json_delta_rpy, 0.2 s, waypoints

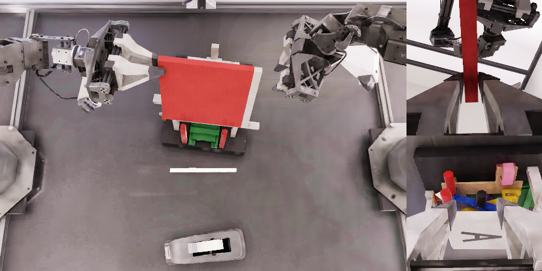R 157 -145 158, 6 35 -94, -99 16 0, 37. L 129 78 247, -13 -99 0, 96 -13 -23, 12. Camera -161 14 798, 30 -2 -96, -1 -100 1

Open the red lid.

{"right": {"position": {"x": -0.1, "y": -0.2, "z": -0.4}, "rotation": {"roll": 0.3, "pitch": 0.4, "yaw": -0.3}}, "left": {"position": {"x": -31.3, "y": 4.1, "z": -1.7}, "rotation": {"roll": -1.0, "pitch": -10.4, "yaw": -0.4}, "grip": 0.17}}
